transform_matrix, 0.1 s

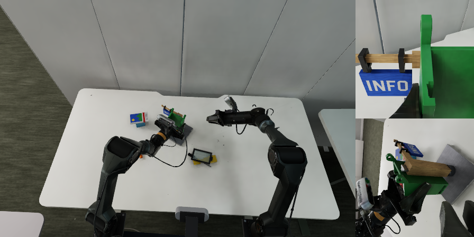R 454 -108 187, 21 82 -53, 12 -56 -82, 16. L 469 53 125, 82 -50 -28, -51 -86 4, 78. Camera -80 48 1042, 53 0 -85, 4 -100 3
right matrix: 0.970 0.117 0.213 0.454 -0.114 -0.556 0.823 -0.108 0.215 -0.823 -0.526 0.187; gripper: 0.016
left matrix: 0.260 -0.513 0.818 0.469 -0.113 -0.858 -0.501 0.053 0.959 0.038 -0.282 0.125; gripper: 0.078

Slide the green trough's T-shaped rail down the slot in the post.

right matrix: 0.970 0.116 0.214 0.454 -0.114 -0.557 0.822 -0.108 0.215 -0.822 -0.527 0.187; gripper: 0.015
left matrix: 0.247 -0.510 0.824 0.469 -0.113 -0.860 -0.498 0.052 0.962 0.030 -0.270 0.118; gripper: 0.037
